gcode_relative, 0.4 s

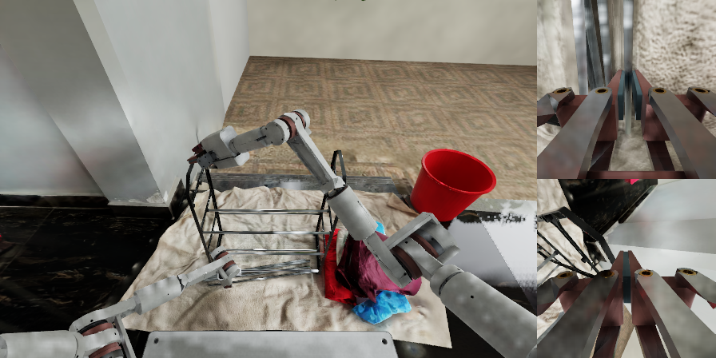R 642 209 596, 43 70 -57, 30 49 82, 0. L 548 164 23, 14 2 -99, -98 -14 -14, 8. Base. Camera 113 1 1051, 71 0 -71, 0 -100 0

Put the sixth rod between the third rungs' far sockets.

T2 G91 G1 X-6.9 Y12.6 Z1.5 A-0.3 B0.5 C-0.9 S0.0
